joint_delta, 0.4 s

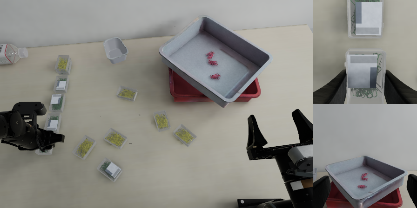R joints 2 1 1 2 2 -2, 189 -295 259, 100 3 3, 3 -100 0, 100. L joints 6 98 -38 0 27 6, 276 305 41, 17 -1 -99, -8 -100 -1, 42. Camera -3 -4 721, 49 -6 -87, -11 -99 1

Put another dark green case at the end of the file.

L501539516489449506458
